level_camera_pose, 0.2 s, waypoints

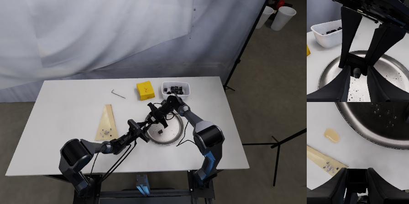R -16 882 428, -53 85 -5, 59 33 -74, 26. L -36 881 403, 70 24 67, 69 0 -72, 21. Camera 1026, 0 85 53, 100 0 0
R496720357447585495559533426026 L491720351570524567569500428021

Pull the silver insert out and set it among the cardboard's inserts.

R496720357447585495559533426000 L491720351570525567569499428000
